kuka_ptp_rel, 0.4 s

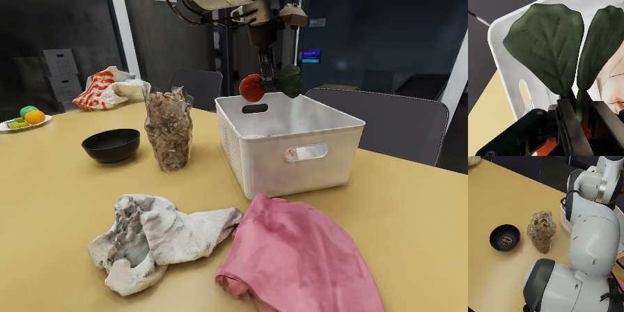R joints -12 34 19 -72 -13 123 -113, 804 20 217, 30 0 -96, -83 -50 -26, 18. Camera 174 -333 341, 70 55 -46, 61 -79 -4

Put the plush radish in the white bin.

PTP_REL {A1 0.71, A2 6.51, A3 -1.53, A4 -1.08, A5 -1.34, A6 7.45, A7 1.34}
GRIP(0.3)
